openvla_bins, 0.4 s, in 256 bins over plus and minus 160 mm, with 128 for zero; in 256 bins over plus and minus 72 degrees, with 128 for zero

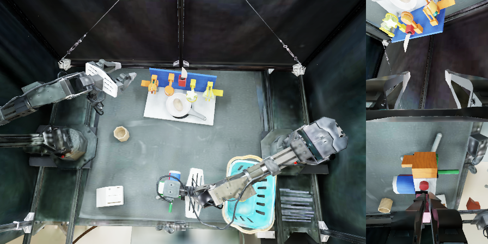R -2 248 821, -44 22 87, -14 94 -30, 0. L -194 -177 790, 58 -37 73, -76 -56 33, 61. Camera 1043, 1 -30 -95

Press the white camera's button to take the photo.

128 129 131 128 128 128 2 128 128 128 128 128 128 255
